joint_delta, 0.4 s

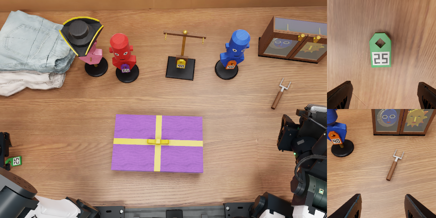R joints -25 35 32 -33 -13 -9, 237 -315 204, 81 -13 -56, -16 -99 0, 41. L joints 54 101 66 -54 1 -46, 184 497 65, 2 0 -100, 99 16 2, 64. Camera 34 33 899, 33 -1 -94, -2 -100 0

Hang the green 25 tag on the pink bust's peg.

R500500500501500500501 L502509492502490491499
